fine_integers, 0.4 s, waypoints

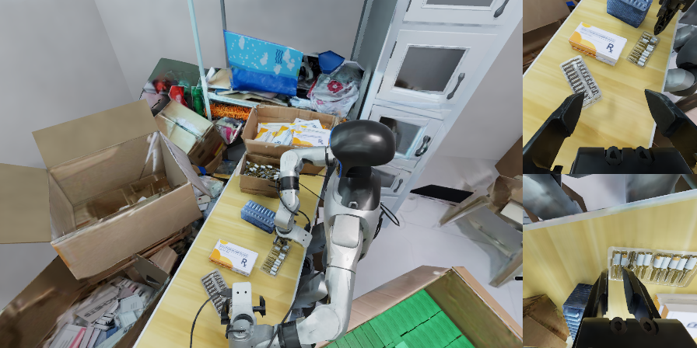R 156 29 41, -6 -10 -99, 18 98 -11, 17. L 214 285 115, 24 -68 -69, -94 -35 2, 82. Camera 92 515 920, 21 -65 -74, -95 -31 0
15598,2942,4050,-2770,-30707,1673,1693,21403,28531,11461,20869,-14296,8717,8180

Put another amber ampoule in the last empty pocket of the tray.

18744,6012,8974,-2702,-28822,-123,1786,21392,28525,11439,20882,-14283,8726,8220
